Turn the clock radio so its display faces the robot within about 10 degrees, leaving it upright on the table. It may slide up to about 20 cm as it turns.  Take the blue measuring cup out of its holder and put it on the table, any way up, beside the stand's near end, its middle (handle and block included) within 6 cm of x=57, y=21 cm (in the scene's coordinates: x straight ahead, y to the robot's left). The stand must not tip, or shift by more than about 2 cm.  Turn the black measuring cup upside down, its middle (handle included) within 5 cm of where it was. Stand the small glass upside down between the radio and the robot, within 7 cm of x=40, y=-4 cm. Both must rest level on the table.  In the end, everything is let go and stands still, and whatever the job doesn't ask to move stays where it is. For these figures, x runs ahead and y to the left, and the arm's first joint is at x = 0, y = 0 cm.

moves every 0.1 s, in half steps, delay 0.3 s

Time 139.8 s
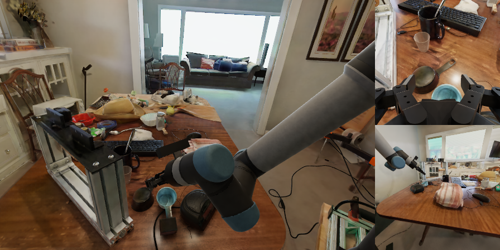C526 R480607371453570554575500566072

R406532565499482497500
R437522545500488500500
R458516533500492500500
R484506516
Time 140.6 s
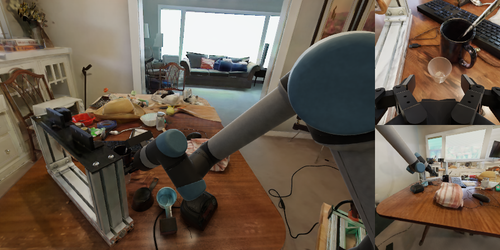C526 R454615387445571544563500578072

R503500505
hold
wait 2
R497508503
R492518506
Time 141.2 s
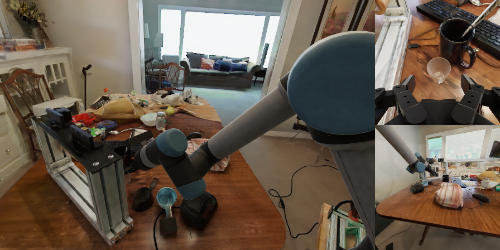C526 R454615388445571544563500578072

R483538515
R476552522
R471562526
R471564526
R474552523
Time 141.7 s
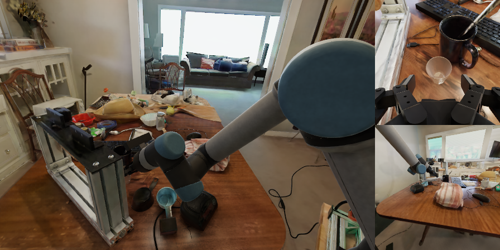C526 R453620389445571544563500578072

R477542520
R486522512
R489514509
R494502505500500500460
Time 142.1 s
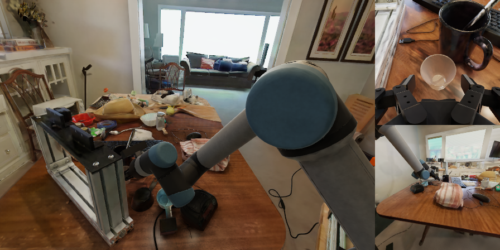C526 R447631394445571544563500578072

R497498503500500500460
R499494502500500500460
R499492502502500501460
R499490502502500501460
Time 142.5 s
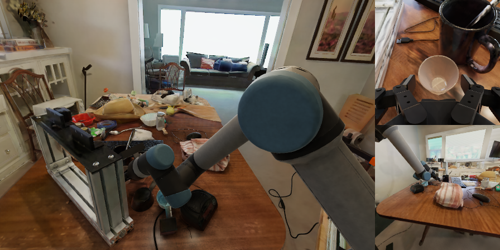C526 R446633395445571544563500578057

R497488501502500501460
R501480496500500500460
R504474495
R510448488
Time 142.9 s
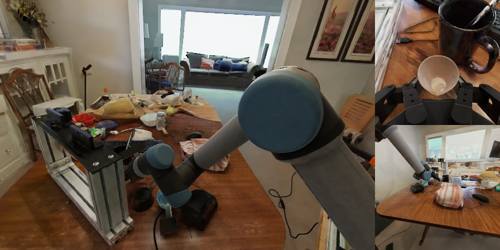C526 R446633395445571544563500578044

R516430484
R519418481
R519422481
R513442485
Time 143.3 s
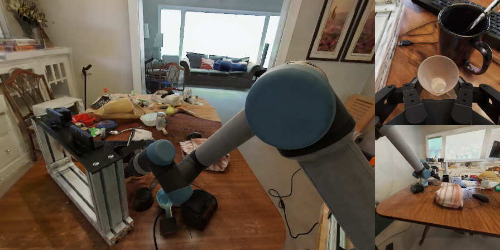C526 R447627394446571544563500578044

R508460488
R502480492
R500488494
R499494496
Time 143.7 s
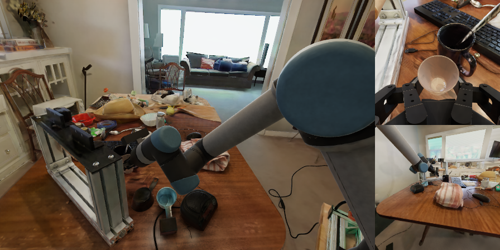C526 R451615392445571544563500578044

R499496496
R499496496
R499496496
R499496497
hold
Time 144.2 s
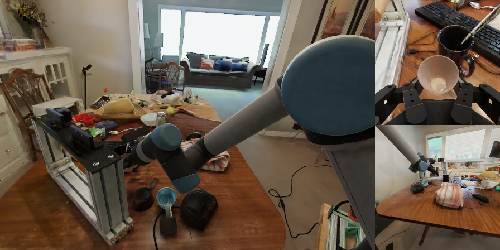C526 R451614391445571544563500578044

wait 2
R520498498497492495490
R537494495497486489490
R585486489494468473490
R617480487491456462490
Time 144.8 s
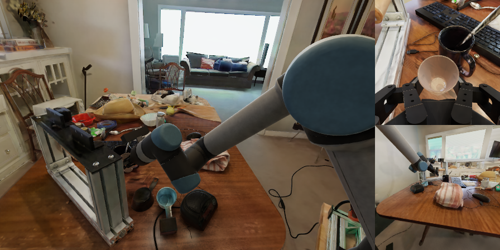C526 R451614391445571544562500578044

R648474484487446454490
R652472485485446453490
R656472484486444452490
R656474484488444452490
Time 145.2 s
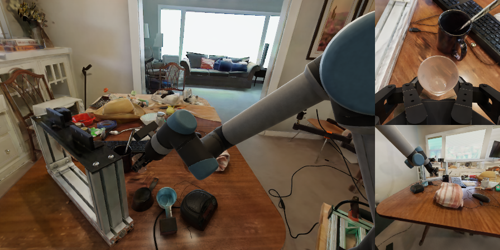C526 R470611388453584526540493592044

R652484485493444450490
R649492486497444449490
R647506488506442447490
R644514489512440449490
